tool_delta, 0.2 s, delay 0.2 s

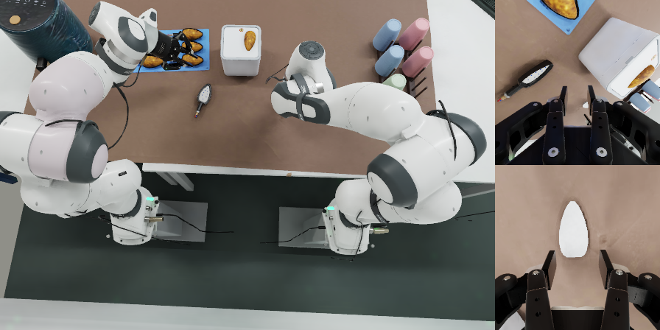R 146 1098 511, -8 100 0, -21 -1 -98, 49. L -190 993 628, 62 78 9, 56 -52 65, 30. Camera 1145, 0 97 24, 100 0 0

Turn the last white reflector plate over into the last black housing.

R503496502501499501501 L410546501479464561501
